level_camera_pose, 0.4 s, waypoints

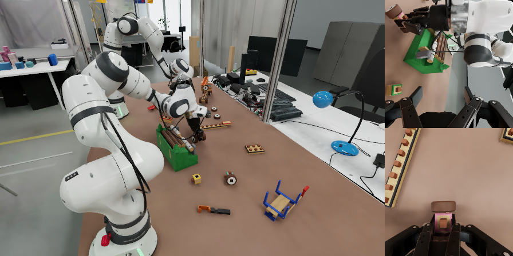R 36 668 953, 23 97 11, 48 -2 -88, 32. L -129 502 1122, -29 30 -91, -24 -94 -24, 84. Camera 716, 0 53 85, 100 0 0
R509667488523597511548498412032 L468626530471530409476406476084

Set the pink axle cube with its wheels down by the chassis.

R509670489522597510548498412000 L468626530471530409476406476083
